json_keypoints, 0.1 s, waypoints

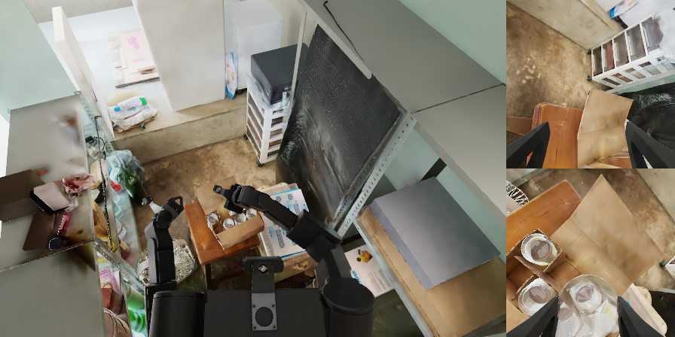R 476 97 164, 37 41 -83, 91 -34 24, 49. L 478 319 144, 85 -23 -48, 22 -67 71, 66. Camera -110 39 1289, 55 -3 -84, -3 -100 2
{"right": {"points": [431.5, 48.2, 264.2, 444.7, 108.8, 156.0, 507.2, 85.6, 172.3]}, "left": {"points": [376.4, 346.9, 201.5, 487.6, 290.8, 174.7, 468.8, 348.1, 113.8]}}

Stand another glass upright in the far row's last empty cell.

{"right": {"points": [432.6, 69.5, 262.8, 448.8, 128.2, 155.4, 502.0, 110.5, 169.4]}, "left": {"points": [376.1, 347.9, 201.4, 486.9, 291.1, 173.9, 468.4, 349.7, 113.5]}}
